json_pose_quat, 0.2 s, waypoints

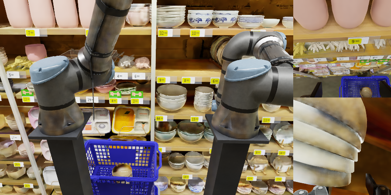R 707 -485 -136, 92 30 -27, -38 88 -30, 54. L 371 363 440, 49 2 -87, -2 -100 -3, 87. Camera -575 -18 399, 90 3 -44, 3 -100 0
{"right": {"position": [0.707, -0.485, -0.136], "rotation": [0.606, -0.247, 0.757, 0.001], "gripper": 0.054}, "left": {"position": [0.371, 0.363, 0.440], "rotation": [0.015, -0.968, 0.012, -0.251], "gripper": 0.087}}

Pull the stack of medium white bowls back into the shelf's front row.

{"right": {"rotation": [0.605, -0.247, 0.757, 0.002], "gripper": 0.015}, "left": {"gripper": 0.088}}
